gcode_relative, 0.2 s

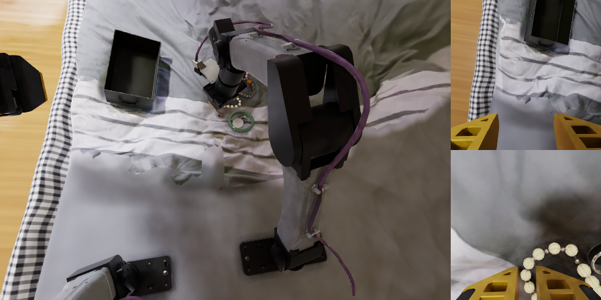R 420 -86 1, 9 13 -99, 55 -83 -6, 8. L 278 217 318, 50 -1 -87, -1 -100 1, 39. Camera 72 -4 591, 32 -12 -94, -15 -99 8

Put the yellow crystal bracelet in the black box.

T1 G91 G1 X-2.5 Y-0.2 Z18.2 A-0.1 B-1.5 C2.5 S0.0
T2 G91 G1 X0.0 Y0.0 Z0.0 A0.0 B0.0 C0.0 S37.7
